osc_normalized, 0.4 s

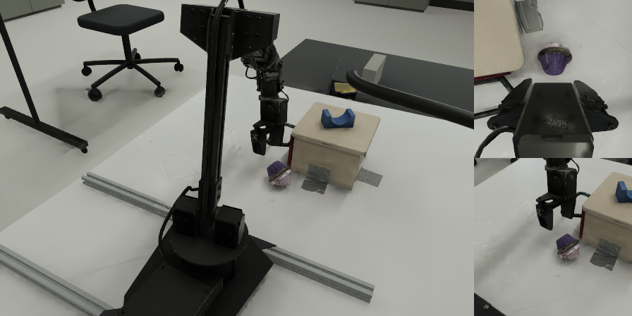R 274 35 77, -19 -15 -97, -98 13 17, 50. Camera -289 -205 497, 70 39 -60, 49 -87 1

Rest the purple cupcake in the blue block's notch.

[-0.002, 0.000, -0.002, 0.002, -0.009, 0.002, -1.00]
